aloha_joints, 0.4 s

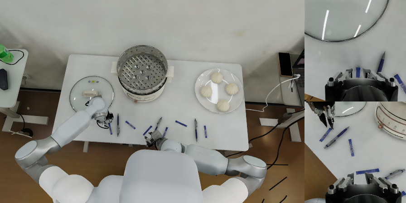R joints -26 48 -50 119 74 -40 42, 343 21 85, 40 41 -82, 72 -70 0, 27. L joints 24 -39 30 -93 -139 30 -74, 415 268 22, 0 1 -100, 36 -93 0, 28. Camera 59 -9 1381, 35 1 -93, 7 -100 1
[0.411, -0.684, 0.528, -1.623, -2.421, 0.526, -1.295, 0.31, -0.451, 0.833, -0.881, 2.084, 1.297, -0.706, 0.734, 0.30]

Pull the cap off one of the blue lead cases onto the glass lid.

[0.334, -0.673, 0.652, -1.599, -2.432, 0.496, -1.229, 0.30, -0.451, 0.833, -0.881, 2.084, 1.297, -0.706, 0.734, 0.30]
